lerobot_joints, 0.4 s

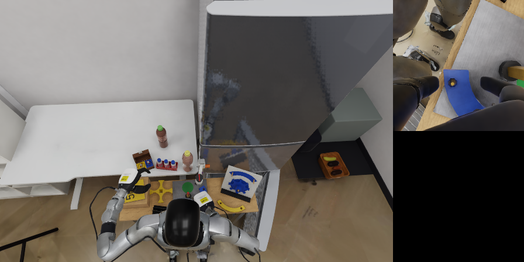R joints 17 -53 60 -30 -65 31 4, 158 -57 -25, -8 25 -96, 87 50 6, 57, tips -18 88 193, -20 158 200, -18 100 111, -38 101 108, -57 105 101. L joints 43 56 20 -12 5 -25 -6, 261 217 145, 28 -70 -66, 96 13 27, 54, tips 10 88 195, 11 157 199, 12 102 112, 31 108 109, 50 113 101. Camera -126 -32 1278, 53 0 -85, 4 -100 2
{"right_j1.pos": 17.0, "right_j2.pos": -52.6, "right_j3.pos": 60.3, "right_j4.pos": -30.3, "right_j5.pos": -64.8, "right_j6.pos": 31.1, "right_j7.pos": 4.1, "right_grip.pos": 55, "right_thumb_x.pos": -18.3, "right_thumb_y.pos": 87.6, "right_thumb_z.pos": 193.0, "right_index_x.pos": -20.1, "right_index_y.pos": 157.7, "right_index_z.pos": 199.9, "right_middle_x.pos": -18.3, "right_middle_y.pos": 100.5, "right_middle_z.pos": 110.9, "right_ring_x.pos": -37.6, "right_ring_y.pos": 101.5, "right_ring_z.pos": 107.5, "right_little_x.pos": -56.8, "right_little_y.pos": 105.3, "right_little_z.pos": 101.4, "left_j1.pos": 43.5, "left_j2.pos": 56.5, "left_j3.pos": 20.4, "left_j4.pos": -11.6, "left_j5.pos": 5.0, "left_j6.pos": -25.1, "left_j7.pos": -6.0, "left_grip.pos": 52, "left_thumb_x.pos": 10.2, "left_thumb_y.pos": 87.8, "left_thumb_z.pos": 194.7, "left_index_x.pos": 11.3, "left_index_y.pos": 156.8, "left_index_z.pos": 198.8, "left_middle_x.pos": 12.3, "left_middle_y.pos": 102.1, "left_middle_z.pos": 112.1, "left_ring_x.pos": 31.4, "left_ring_y.pos": 108.0, "left_ring_z.pos": 109.2, "left_little_x.pos": 49.6, "left_little_y.pos": 113.3, "left_little_z.pos": 101.3}

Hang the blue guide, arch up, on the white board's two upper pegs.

{"right_j1.pos": 16.9, "right_j2.pos": -50.0, "right_j3.pos": 61.4, "right_j4.pos": -24.8, "right_j5.pos": -64.7, "right_j6.pos": 30.0, "right_j7.pos": 0.8, "right_grip.pos": 63, "right_thumb_x.pos": -18.3, "right_thumb_y.pos": 88.3, "right_thumb_z.pos": 192.8, "right_index_x.pos": -20.1, "right_index_y.pos": 157.1, "right_index_z.pos": 199.8, "right_middle_x.pos": -18.3, "right_middle_y.pos": 100.5, "right_middle_z.pos": 111.0, "right_ring_x.pos": -37.6, "right_ring_y.pos": 101.5, "right_ring_z.pos": 107.5, "right_little_x.pos": -56.8, "right_little_y.pos": 105.4, "right_little_z.pos": 101.3, "left_j1.pos": 43.5, "left_j2.pos": 56.5, "left_j3.pos": 20.4, "left_j4.pos": -11.6, "left_j5.pos": 5.0, "left_j6.pos": -25.1, "left_j7.pos": -6.0, "left_grip.pos": 58, "left_thumb_x.pos": 10.2, "left_thumb_y.pos": 88.1, "left_thumb_z.pos": 194.6, "left_index_x.pos": 11.3, "left_index_y.pos": 156.2, "left_index_z.pos": 198.7, "left_middle_x.pos": 12.3, "left_middle_y.pos": 102.1, "left_middle_z.pos": 112.1, "left_ring_x.pos": 31.4, "left_ring_y.pos": 108.0, "left_ring_z.pos": 109.2, "left_little_x.pos": 49.6, "left_little_y.pos": 113.3, "left_little_z.pos": 101.2}
